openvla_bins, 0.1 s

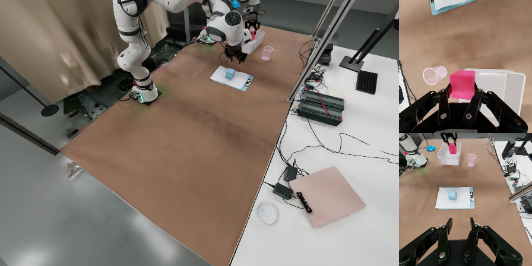R 238 -468 1031, 26 10 96, 87 40 -28, 52. L 493 -938 1494, 15 65 75, -79 -37 48, 59. Camera 898, -1 -57 -82

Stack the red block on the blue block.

128 128 128 128 128 128 152 122 136 122 128 127 127 53
